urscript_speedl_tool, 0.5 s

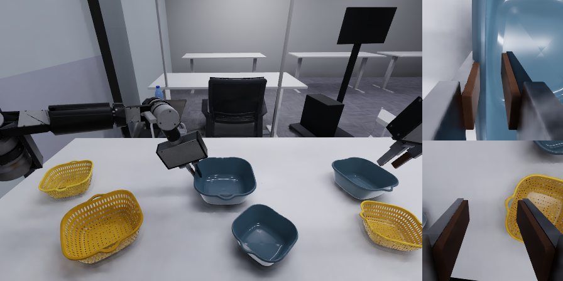R 437 294 404, -18 94 28, 98 19 -2, 31. L -54 463 568, 34 93 15, 94 -34 0, 12. Base. Camera 537, -1 49 87, 100 1 0

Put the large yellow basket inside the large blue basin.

speedl(in_tool([0.000, 0.000, 0.000, 0.00, 0.00, 0.00]), a=5) # right
rq_move(151) # right
speedl(in_tool([0.008, 0.003, -0.073, 0.00, -0.01, 0.00]), a=5) # left
rq_move(200) # left
set_base([0.000, 0.000, 0.000])
